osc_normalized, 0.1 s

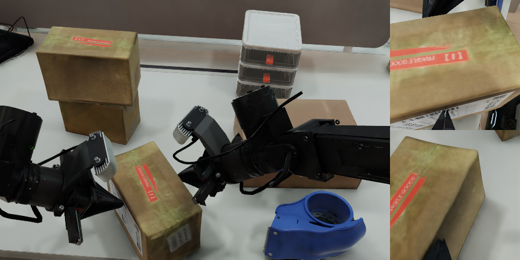R 314 31 105, 21 74 -64, 90 -40 -16, 0. L 254 136 102, 27 -75 -60, -94 -34 0, 0. Camera -117 10 623, 73 1 -69, 5 -100 3

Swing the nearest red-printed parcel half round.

[0.036, 0.010, -0.001, -0.028, 0.055, 0.037, 1.00, -0.032, -0.052, 0.005, 0.003, -0.006, 0.109, 1.00]
